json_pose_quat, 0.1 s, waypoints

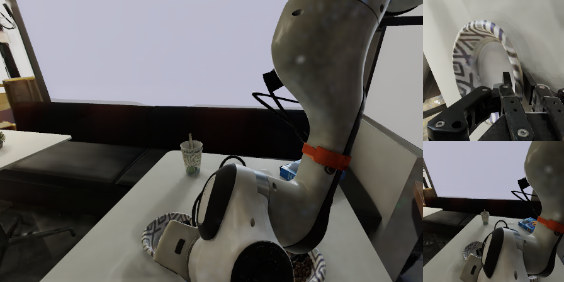R 581 287 30, 66 -33 -68, -62 28 -73, 20. Camera 320 531 466, 53 -75 -39, -82 -57 -2
{"arm": {"position": [0.581, 0.287, 0.030], "rotation": [0.207, -0.492, 0.772, -0.343], "gripper": 0.020}}

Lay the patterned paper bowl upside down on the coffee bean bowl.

{"arm": {"position": [0.584, 0.292, 0.022], "rotation": [0.211, -0.498, 0.774, -0.329], "gripper": 0.010}}
